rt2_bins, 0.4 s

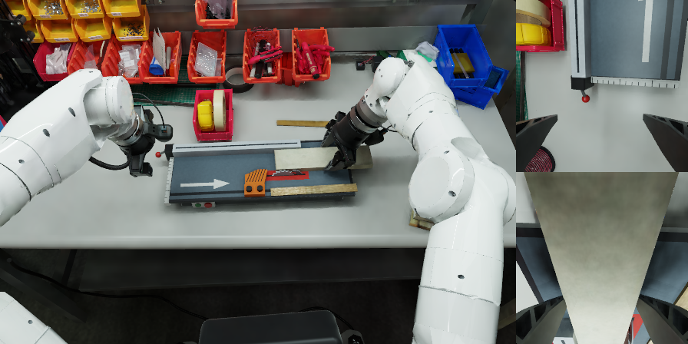R 578 -164 65, 5 45 -89, -100 1 -5, 61. L 563 250 151, 35 -2 -94, -94 3 -35, 81. Camera -19 0 874, 57 0 -82, -5 -100 -4

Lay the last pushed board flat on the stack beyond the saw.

0 128 128 144 128 128 128 189 128 128 128 128 128 128 0
